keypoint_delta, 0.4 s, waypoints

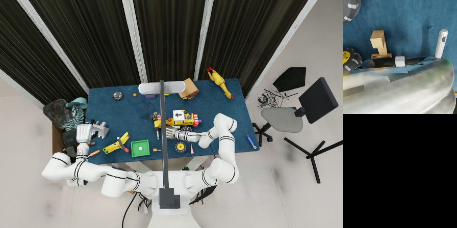R -25 1297 522, -1 94 35, -100 -3 4, 15, tips -5 93 116, -20 109 146, -18 82 83, -33 77 73, -53 77 67. L -457 1114 477, 30 74 60, -18 -58 80, 43, tips -4 87 143, 13 125 161, 19 77 104, 39 77 99, 54 76 80. Camera 1356, 0 89 45, 100 0 0

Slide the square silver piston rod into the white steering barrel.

R497499507490499498520500499t500500500i500500500 L500500500500496506500505494t500501499i500498500r500500500
